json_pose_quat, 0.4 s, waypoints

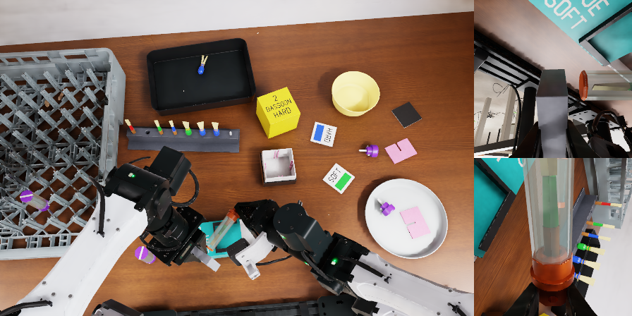R 213 -6 117, 57 64 -52, 34 39 85, 19. L 129 86 151, -33 -37 -87, 75 -66 -1, 16. Camera 21 11 915, 36 -2 -93, -8 -100 -1
{"right": {"position": [0.213, -0.006, 0.117], "rotation": [0.175, 0.308, 0.816, 0.457], "gripper": 0.019}, "left": {"position": [0.129, 0.086, 0.151], "rotation": [0.103, 0.879, 0.400, -0.237], "gripper": 0.016}}

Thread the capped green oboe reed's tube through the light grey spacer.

{"right": {"position": [0.220, -0.001, 0.132], "rotation": [0.173, 0.304, 0.809, 0.473], "gripper": 0.015}, "left": {"gripper": 0.000}}
